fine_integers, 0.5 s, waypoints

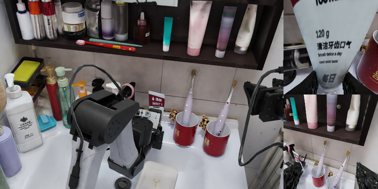R 294 -200 382, 92 38 -9, 38 -93 1, 72. L 444 49 78, 96 -17 -23, -17 -99 1, 33. Camera -252 0 717, 80 11 -59, 16 -99 3
29376,-19956,38243,-21027,-4220,-19291,7189,44443,4914,7775,23680,-1954,18816,3253

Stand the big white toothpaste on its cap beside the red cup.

29372,-19946,38224,-21023,-4221,-19284,7180,47936,3371,3676,24287,-2002,18157,2694
